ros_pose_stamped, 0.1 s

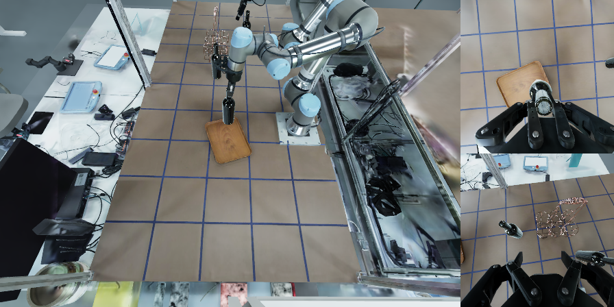R 396 -243 352, 38 -4 -92, -12 -99 0, 88. L 440 371 278, 13 -1 -99, -8 -100 0, 31. Camera 449 1135 1019, -2 -49 -87, -100 -1 3
right_pose: {position: {x: 0.3957, y: -0.2429, z: 0.3524}, orientation: {x: 0.979, y: -0.061, z: 0.194, w: 0.010}}
right_gripper: {position: 0.0876}
left_pose: {position: {x: 0.4398, y: 0.3713, z: 0.2777}, orientation: {x: 0.997, y: -0.041, z: 0.067, w: 0.004}}
left_gripper: {position: 0.0310}

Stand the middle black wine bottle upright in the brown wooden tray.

right_pose: {position: {x: 0.3956, y: -0.2430, z: 0.3524}, orientation: {x: 0.979, y: -0.061, z: 0.194, w: 0.010}}
right_gripper: {position: 0.0872}
left_pose: {position: {x: 0.4375, y: 0.4596, z: 0.2544}, orientation: {x: 0.997, y: -0.042, z: 0.069, w: 0.004}}
left_gripper: {position: 0.0001}
